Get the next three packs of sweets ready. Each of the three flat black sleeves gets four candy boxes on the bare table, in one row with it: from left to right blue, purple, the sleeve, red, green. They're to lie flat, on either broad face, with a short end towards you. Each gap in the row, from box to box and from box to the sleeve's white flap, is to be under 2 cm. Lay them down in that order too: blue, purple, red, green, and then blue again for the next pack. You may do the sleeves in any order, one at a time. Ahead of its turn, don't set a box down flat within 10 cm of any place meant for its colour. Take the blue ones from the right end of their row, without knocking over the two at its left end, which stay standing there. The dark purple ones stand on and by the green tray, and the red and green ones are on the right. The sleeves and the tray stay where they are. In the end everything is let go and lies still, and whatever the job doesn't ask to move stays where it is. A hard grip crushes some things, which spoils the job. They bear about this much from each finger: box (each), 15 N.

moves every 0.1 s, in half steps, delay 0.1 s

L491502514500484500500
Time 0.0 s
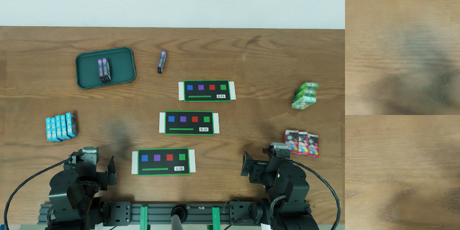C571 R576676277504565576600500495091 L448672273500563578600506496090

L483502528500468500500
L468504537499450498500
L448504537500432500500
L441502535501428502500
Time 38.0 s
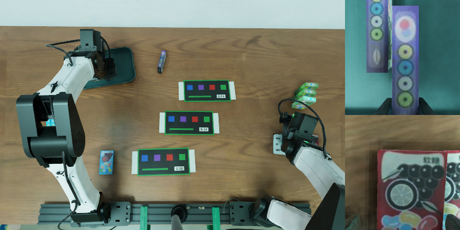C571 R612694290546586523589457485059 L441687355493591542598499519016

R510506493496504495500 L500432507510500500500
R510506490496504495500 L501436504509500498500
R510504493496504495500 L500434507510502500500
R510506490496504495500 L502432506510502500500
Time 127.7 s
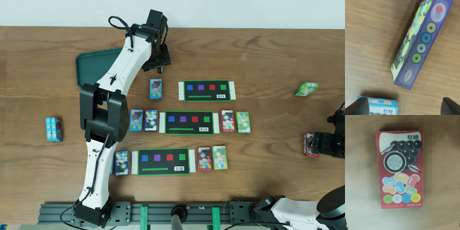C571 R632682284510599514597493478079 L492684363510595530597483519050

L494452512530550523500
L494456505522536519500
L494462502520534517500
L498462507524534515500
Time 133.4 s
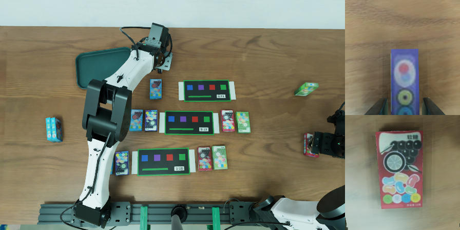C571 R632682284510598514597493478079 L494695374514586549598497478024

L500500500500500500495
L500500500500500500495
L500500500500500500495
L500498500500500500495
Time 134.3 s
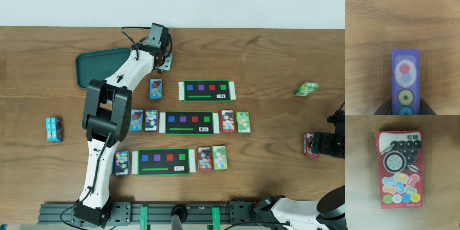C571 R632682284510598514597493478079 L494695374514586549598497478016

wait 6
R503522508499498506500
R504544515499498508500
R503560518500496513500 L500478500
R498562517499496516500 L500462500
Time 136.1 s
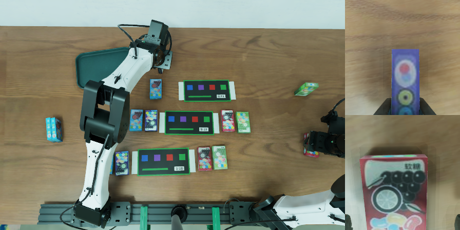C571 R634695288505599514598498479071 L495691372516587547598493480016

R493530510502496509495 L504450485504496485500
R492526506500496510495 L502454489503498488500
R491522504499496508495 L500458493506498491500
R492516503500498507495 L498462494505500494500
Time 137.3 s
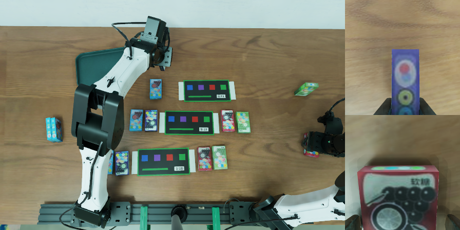C571 R634699289501599515598502479059 L496682370522584550597486481016

L497510500
L497508500
L500506500
L500506500
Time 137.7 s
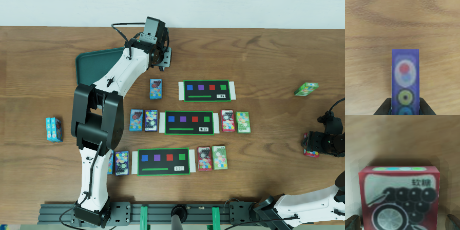C571 R634699289501599515598502480059 L496683370522584550597486481016

L500506500
L500506500
L500506500
L500504500
L500506500
L500504500
L500504500
L500504500
L500504500
R500502500500500500495 L503506480498496487500
R500502500500500500495 L507510462495492474500
R499502498500500500495 L508506441492488463500
R499502498500500500495 L514478442496486455500
R499502498500500500495 L517458447498486451500
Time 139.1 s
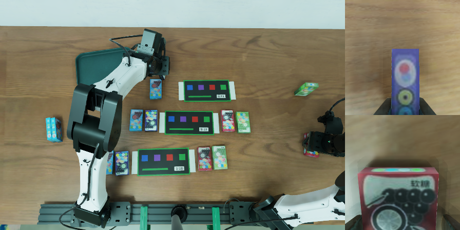C571 R634699290501599515598502480052 L496691363529583548596475486016

R499502498500500500495 L519458446498486451500
R497502500498500501495 L518470441495486451500
L520482437493486450500
L522488436493486450500
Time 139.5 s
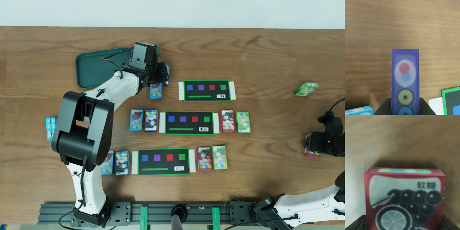C571 R634699290502599515598502480046 L498688355543574551588453494016

L523492438491486452500
L526500448491490459500
L529508458492492466500
R499478498 L532512473494496479500
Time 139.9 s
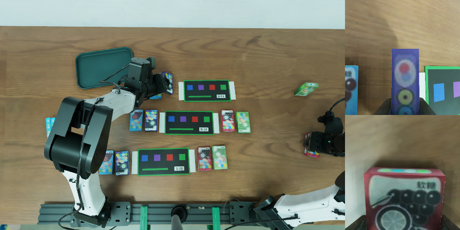C571 R634699290502599515598502480046 L500690347555564554576434501016

R499460498 L531516482493498488500
R505448504 L530522487495502494500
R514448512507500492500 L522528486494502499500
R514448522510500490500 L514530485493502500500
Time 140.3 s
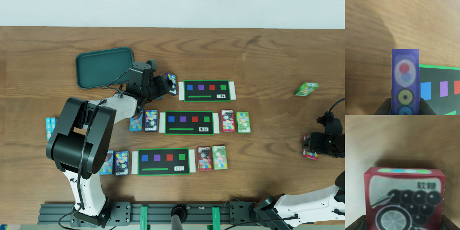C571 R632697288497599511598506480046 L503691346558559556570429503016

R506448525509498488500 L510522487
R505448526509498488500 L509518488
R503448528509498488500 L510518487
R504450525509500488500 L509518488
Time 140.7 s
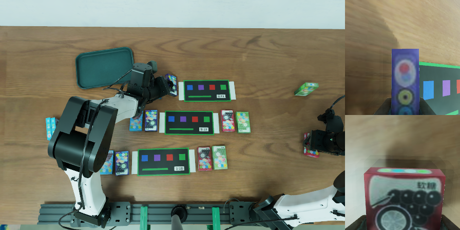C571 R631695289496599512598506481046 L504692346558560555570429503016

R504452525509502488500 L507516490
R502452523509502488500 L504510495
R507454522509502488500 L502504499
R509458518509502488500
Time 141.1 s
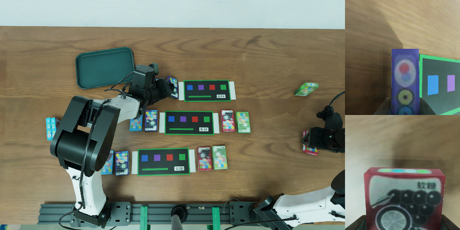C571 R629693291496599512598506482046 L505694345558561553570429504016

R512460516509502488500
R512462513507502490500
R512464513507500490500
R512464513507500490500
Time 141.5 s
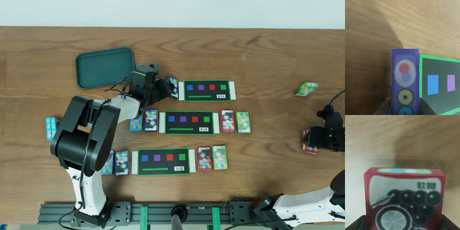C571 R629692292497599512598506481046 L505694344558561553570429504016

R512464513507500490500
R511470512506500491500
R508482507502500493500
R503496500
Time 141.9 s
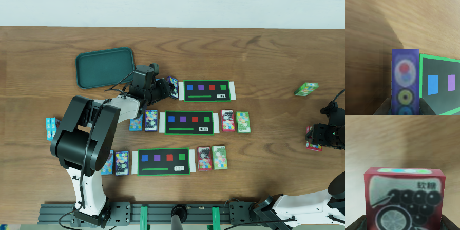C571 R630688294500599516598503482046 L505694344558561553571429504016

hold
hold
hold
hold
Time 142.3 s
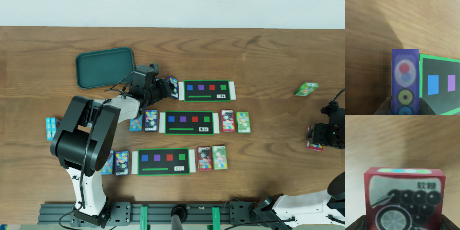C571 R631688293501599515598501482046 L505694345558561553571429504016

hold
R479500518 L497500500
R459502539500496500500 L494500499
R443502553501494502500 L494500499500500500516
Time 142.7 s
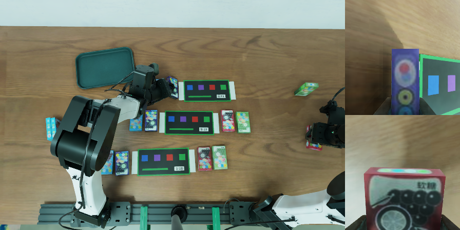C571 R629688295501599515599501483046 L505694345558561554571429504016

R441502555501496502500 L494500499500500500516
R445502554 L484486499500500500508
R449502556502500499500 L473474498
R451504557500500500500 L466456498
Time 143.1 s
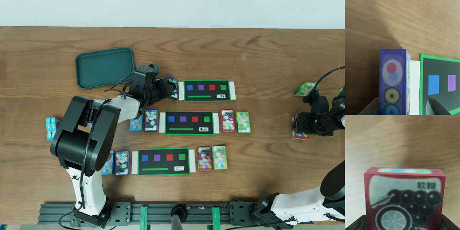C571 R617687304500599515599502489046 L505694344558562553571430505031

R451510557500500500500 L463434501504502502500
R449516559497500500500 L472400503509504506500
R448522554496500501500 L482384503512506509500
R449522556496500501500 L481380494516506511540
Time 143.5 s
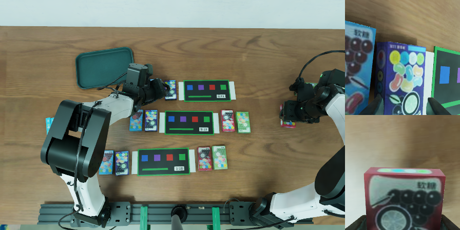C571 R607686314500599517600501493046 L499692341555568549574433510031

R449520556496500501500 L473382488520504513540
R448520554 L462396473519502516537
R447522553496500501500 L453418461514502519520
R447524550493500500500 L445442447510500520509
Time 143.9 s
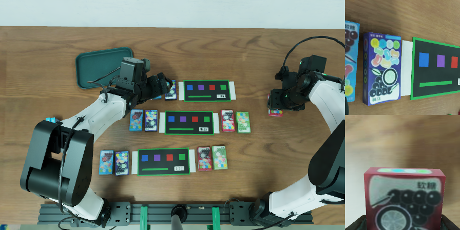C571 R598685325500598518600501496046 L496678336552570550578438506085

R447524550493498500500 L441454442507500520500
R447526553493498500500 L443454441507500520500
R447526553494498499500 L444452442507500520500
R449528551494498499500 L445452441510500520500
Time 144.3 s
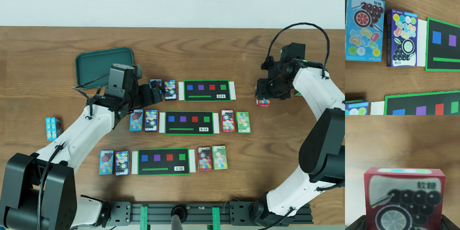C571 R588685335499598518600501500046 L488673325545575549584446506089

R454530545493500500500 L447456447509500518500
R470530530493500500500 L458466461508500514500
R480538523493502498500 L472476483507500510500
R483544518493500498500 L483486490505500506500
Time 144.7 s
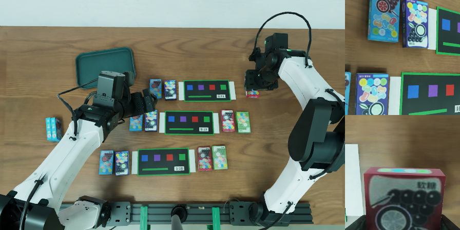C571 R579686342499598518600501503046 L482668317539577550588452504089

R483548518493500498500 L487490492
R487544512493500500500 L488488494
R496542508 L488488494
R501542504 L489488496
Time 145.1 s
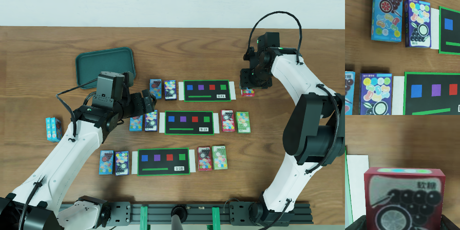C571 R576689345499599516600500503046 L481668317538578550589454504089

R502546503 L492488496
R502550499 L496492498
R501554494492500499500 L496498498
R501556492492500499500
